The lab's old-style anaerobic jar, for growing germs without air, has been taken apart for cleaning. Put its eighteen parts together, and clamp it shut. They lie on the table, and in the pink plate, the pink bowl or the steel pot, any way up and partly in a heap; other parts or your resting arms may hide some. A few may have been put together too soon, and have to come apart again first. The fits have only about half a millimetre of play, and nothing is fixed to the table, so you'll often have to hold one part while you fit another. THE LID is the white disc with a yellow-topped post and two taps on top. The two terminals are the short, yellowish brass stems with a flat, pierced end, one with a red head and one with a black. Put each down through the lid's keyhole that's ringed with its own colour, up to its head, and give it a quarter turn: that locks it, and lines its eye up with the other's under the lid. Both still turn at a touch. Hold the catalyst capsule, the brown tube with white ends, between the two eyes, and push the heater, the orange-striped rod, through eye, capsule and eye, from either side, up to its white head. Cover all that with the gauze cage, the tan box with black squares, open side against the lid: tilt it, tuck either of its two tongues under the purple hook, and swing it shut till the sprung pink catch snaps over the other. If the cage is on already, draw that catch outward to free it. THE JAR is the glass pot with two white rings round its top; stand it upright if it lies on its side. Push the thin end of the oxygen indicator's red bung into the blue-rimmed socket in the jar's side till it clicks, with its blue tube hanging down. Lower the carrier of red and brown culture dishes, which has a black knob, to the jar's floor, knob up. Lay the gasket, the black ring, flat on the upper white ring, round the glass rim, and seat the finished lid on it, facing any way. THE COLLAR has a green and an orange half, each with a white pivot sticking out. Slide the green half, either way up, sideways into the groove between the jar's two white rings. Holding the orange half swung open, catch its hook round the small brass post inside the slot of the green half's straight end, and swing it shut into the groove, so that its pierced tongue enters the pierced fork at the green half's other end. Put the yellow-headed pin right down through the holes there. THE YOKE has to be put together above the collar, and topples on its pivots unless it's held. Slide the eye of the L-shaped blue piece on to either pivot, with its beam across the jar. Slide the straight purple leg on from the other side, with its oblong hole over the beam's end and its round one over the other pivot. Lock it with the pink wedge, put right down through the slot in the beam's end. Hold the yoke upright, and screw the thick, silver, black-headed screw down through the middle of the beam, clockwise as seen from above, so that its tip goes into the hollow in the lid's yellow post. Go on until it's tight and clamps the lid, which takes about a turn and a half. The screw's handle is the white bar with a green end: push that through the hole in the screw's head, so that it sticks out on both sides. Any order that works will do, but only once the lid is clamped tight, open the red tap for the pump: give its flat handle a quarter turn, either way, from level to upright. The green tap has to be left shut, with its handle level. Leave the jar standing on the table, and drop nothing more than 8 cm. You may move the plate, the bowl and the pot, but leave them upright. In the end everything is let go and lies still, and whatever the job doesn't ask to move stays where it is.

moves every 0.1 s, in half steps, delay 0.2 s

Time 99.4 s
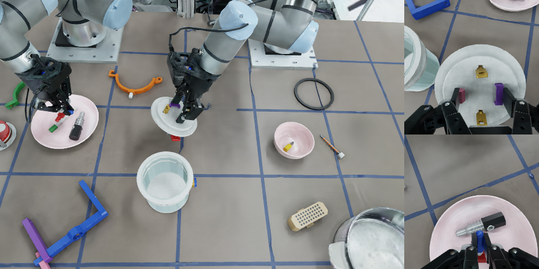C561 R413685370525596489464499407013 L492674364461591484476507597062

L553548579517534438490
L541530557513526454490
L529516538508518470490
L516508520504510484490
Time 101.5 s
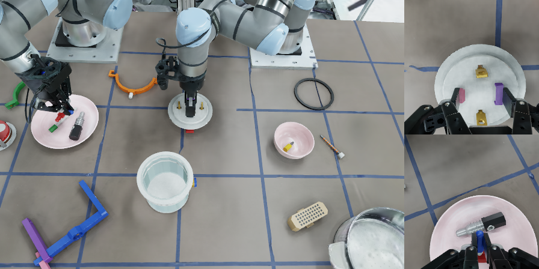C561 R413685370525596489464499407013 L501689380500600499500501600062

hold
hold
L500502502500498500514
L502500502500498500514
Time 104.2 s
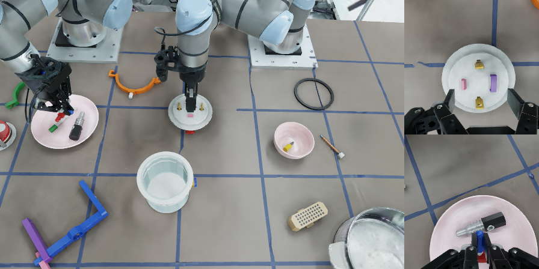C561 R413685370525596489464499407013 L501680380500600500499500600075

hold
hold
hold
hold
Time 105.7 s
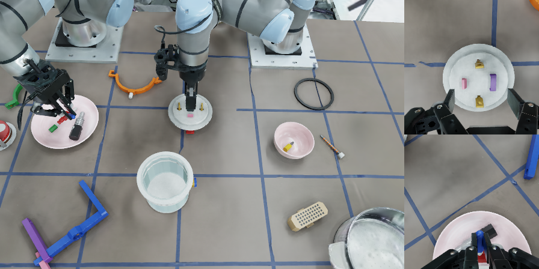C561 R418678362528595489443507418013 L501679380500600499499501600076

R575438437524562484490
R577438439524562484490
R577440445524558484490
R575444449524554486490
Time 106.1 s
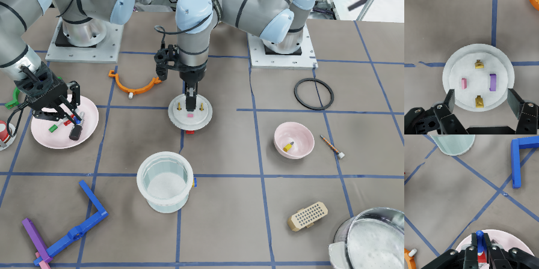C561 R426671354532594490426518436013 L501680380500600500499500600076

R569450457522550488490
R561456463520542490490
R552464471516534492490
R538474479512526494490
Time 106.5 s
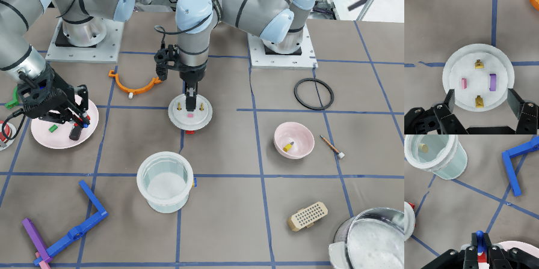C561 R435664348535593491414528457013 L501680380500600500499500600076

R526484488508516496490
R516490494504510498490
R508496498
R504498500
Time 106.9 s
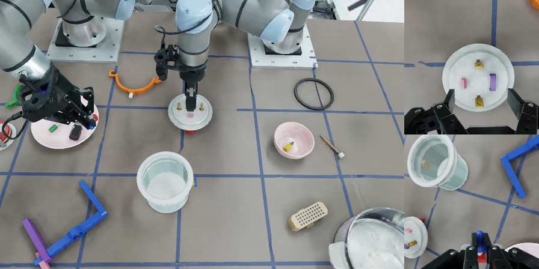C561 R440661345537593492411533469013 L501680380500600500499500600076

hold
hold
R504498498502502498490
R510494496504506498490
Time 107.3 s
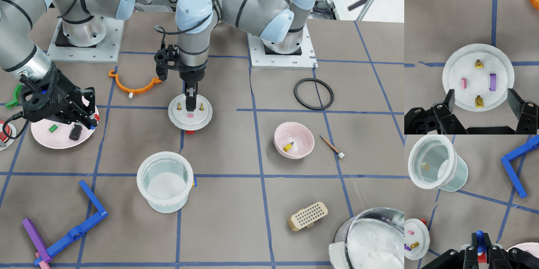C561 R441661345537593492410533470013 L501680380500600500499500600076

R520486490506512496490
R534478485510520494490
R548470479516528492490
R562460475520536492490
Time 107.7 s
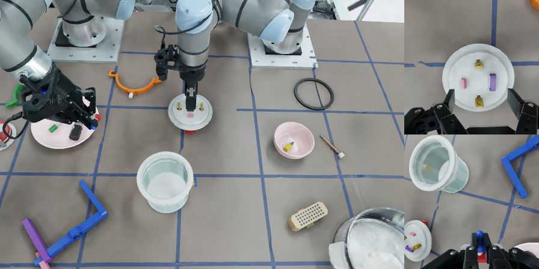C561 R442660344538592492410534473013 L501680380500600500499500600076

R574454471524544490490
R584446471528550490490
R594442471530554488490
R602438472534556487490
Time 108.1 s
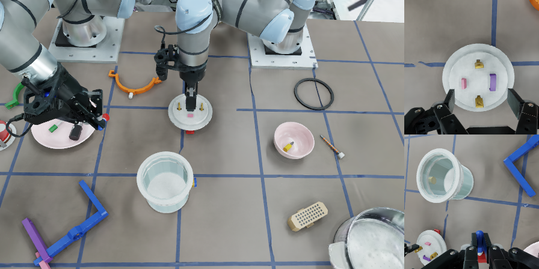C561 R449655341540591493409539488013 L501680380500600500499500600076

R608436474534558487490
R610434478536558487490
R610436482536556489490
R606438486536554489490
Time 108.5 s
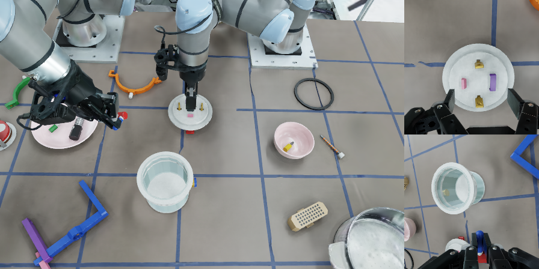C561 R460648337543590495411543515013 L501680380500600500499500600076

R600442490534550491490
R592446495532544491490
R580454497528538494490
R566462499524532494490
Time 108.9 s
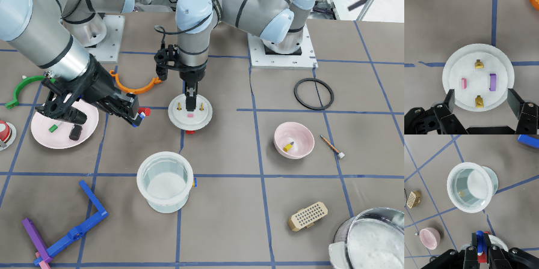C561 R473640335546589498419543541013 L501680380500600500499500600076

R548474501518524496490
R532484501512514498490
R518492502506508500490
R510496500
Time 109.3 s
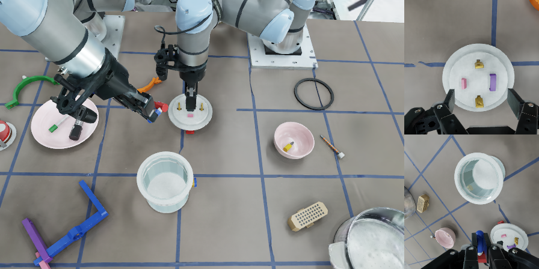C561 R481635335548587500427540556013 L501680380500600500499500600076

R504498500
hold
hold
hold
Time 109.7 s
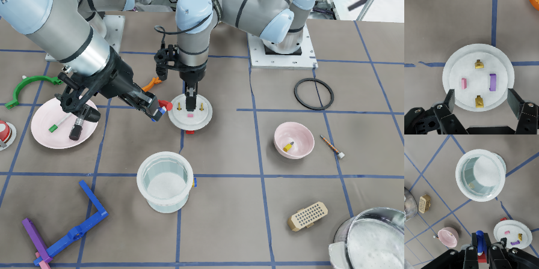C561 R483634335549587501429539558012 L501680380500600500499500600076

hold
L500498500500502500500
L498494500502506504500
L494488498504514508500
L490482496508524514500
L486474494510532520500
L482464490510542526500
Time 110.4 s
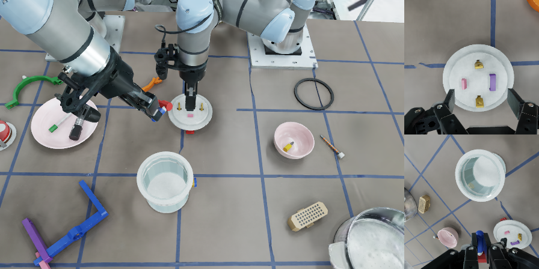C561 R483634335548588501429539558012 L501679380499600500502500600076

L478454488511548532500
L476444484509554536500
L474434482507558542500
L474426478503562546500
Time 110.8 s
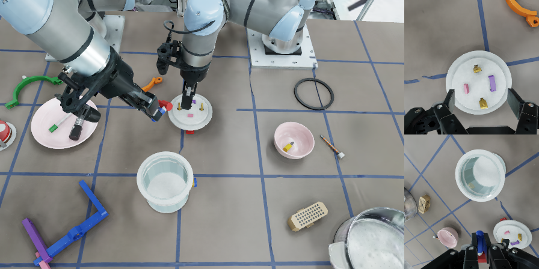C561 R483634335548588501429539558012 L499675379489599505518496598076

L474420476499562548500
L474414472493562550500
L476410470489558550500
L478410470485556550500
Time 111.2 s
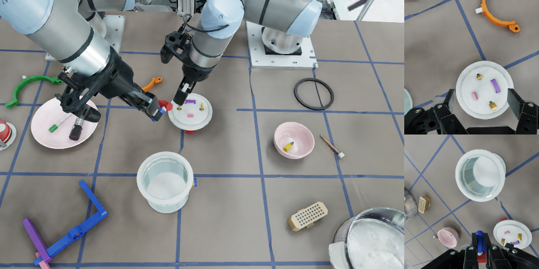C561 R483634335548588501429539558012 L496667376474596512542500591076

L482412470483550548500
L486416472483544544500
L488426474483538538500
L492438478485530532500
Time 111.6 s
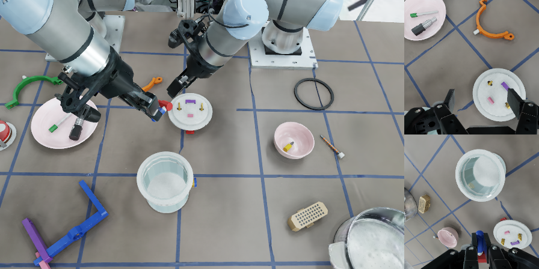C561 R483634335548588501429539558012 L493656373458589515561515578076

L494454484488520524500
L496470488492512516500
L498482494496508508500
L500490496498504504500
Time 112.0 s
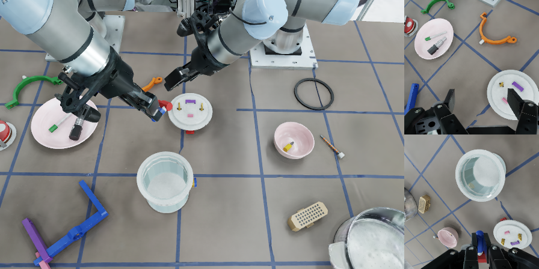C561 R483634335548588501429539558012 L492648370448584516567529568076

L500496498
hold
hold
hold
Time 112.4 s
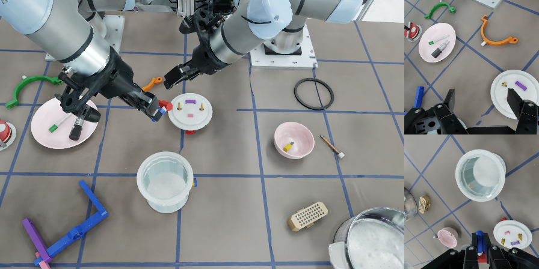C561 R483634335548588501429539558012 L492647370446583516568532566076

L500500498500500502500
L498498496496504506500
L498496490492510512500
L496494482488516520500
L496490474482522526500
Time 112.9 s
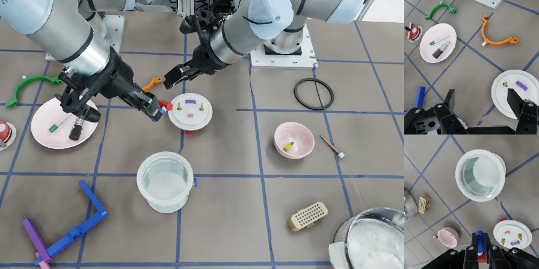C561 R483634335548588501429539558012 L491646369445582516568533565076

L495486466477528534500
L495482458469532541500
L497476450461534547500
L501470442455534549500
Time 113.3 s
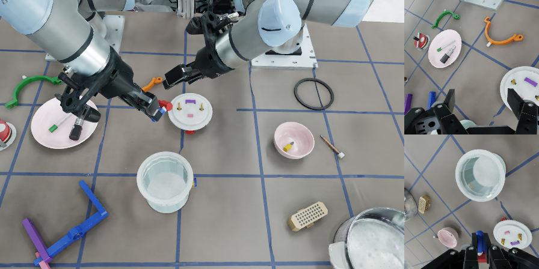C561 R483634335548588501429539558012 L491645366438577516569544557076

L505466436449534551500
L511462432443532553500
L517460430439530551500
L521458430437526551500
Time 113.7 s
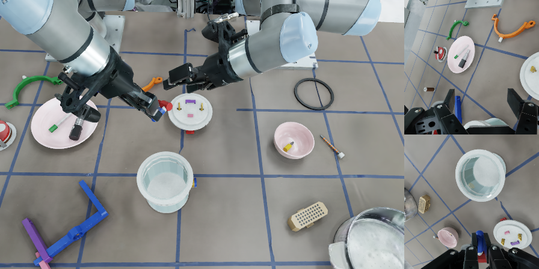C561 R483634335548588501429539558012 L491641360426566513565566537076

L525456430437520547500
L529458434439516543500
L529460440443512537500
L529464446448510531500
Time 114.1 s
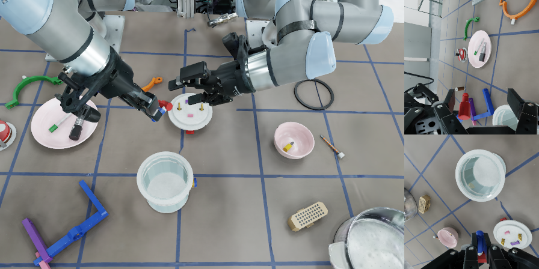C561 R483634335548588501429539558012 L493636351414551507551585510076

L525472456458506525500
L519480468468504519500
L512488480480502512500
L506494490488502506500
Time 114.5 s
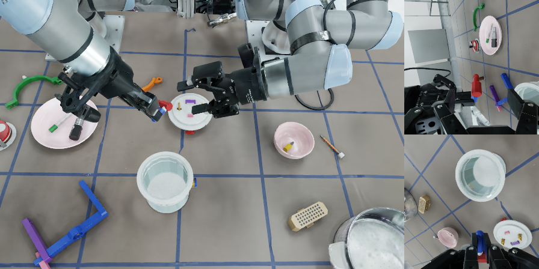C561 R483634335548588501429539558012 L496631344408539501539591489076

L504498496494500504500
hold
hold
hold
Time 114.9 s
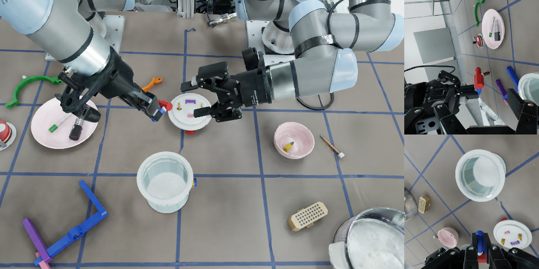C561 R483634335548588501429539558012 L497630342407536499535592482076

hold
hold
hold
hold
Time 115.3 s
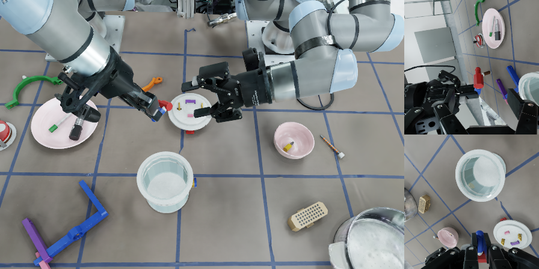C561 R483634335548588501429539558012 L498630342406535499535592482076

L492502500500500500460
L486504498498500500460
L478506498498500500460
L474508498496500500490
L474508498496500500471
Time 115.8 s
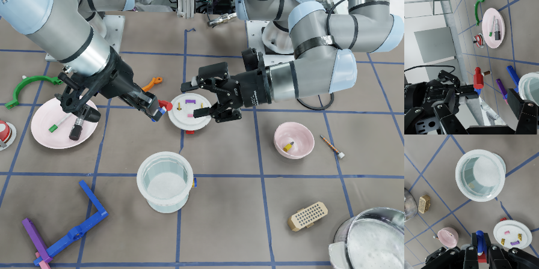C561 R483634335548588501429539558012 L497630342406535498535592482068

L474508498496500500486
L476508498
L476506498
L478506498
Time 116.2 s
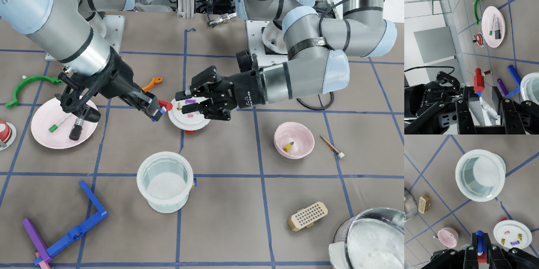C561 R483634335548588501429539558012 L494631342406535498535592481034

L480506500
L482506500
L484506500
L486504500
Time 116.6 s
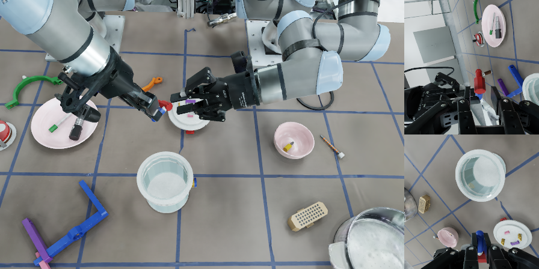C561 R483634335548588501429539558012 L492632342406535497535592480032

L486504500
L488504500
L488504500
L490504500
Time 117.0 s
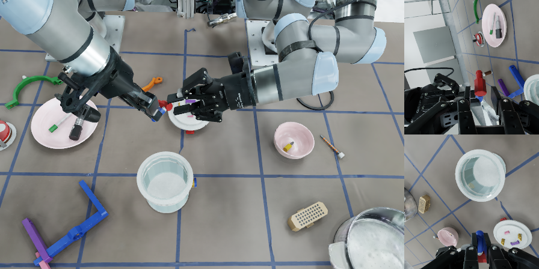C561 R483634335548588501429539558012 L490633342406535497535592480032

L490504500
L490504500
L490504500
L492502500
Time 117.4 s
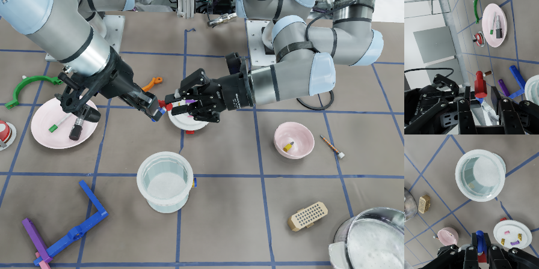C561 R483634335548588501429539558012 L489633342406535497535592480032

L492502500
L492502500
L492504500
L492504500
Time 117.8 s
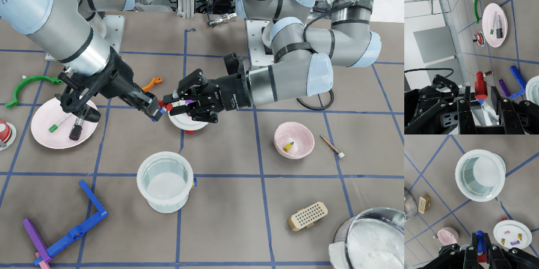C561 R483634335548588501429539558012 L488633342406535497535592480032

L492504500
L494502500
L496502500
L498502500500502500468
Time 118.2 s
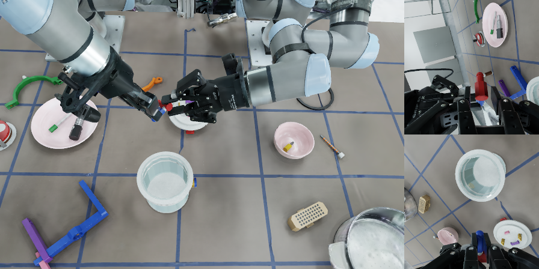C561 R483634335548588501429539558012 L487634342406535497535592480032

L498500500500502500468
L498500500500502500468
hold
L500500500498500500482
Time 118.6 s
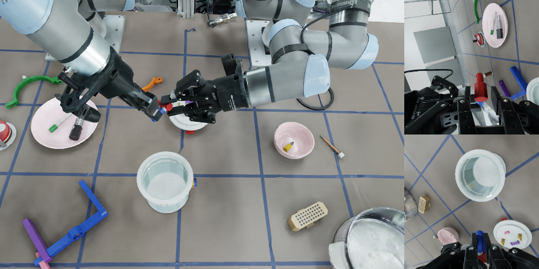C561 R483634335548588501429539558012 L487634342406535498535592480025

L500500500498500500483
L500500500498500500483
hold
hold
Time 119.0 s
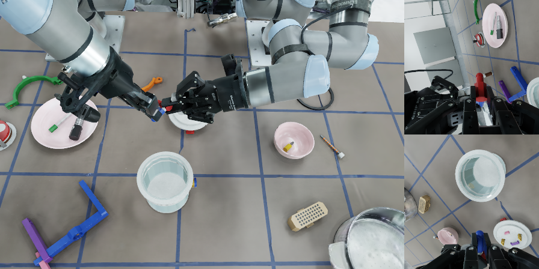C561 R483634335548588501429539558012 L487634342406535498535592480018

hold
R500500500502500498520
R500500500502500498520
R500500500502500498520
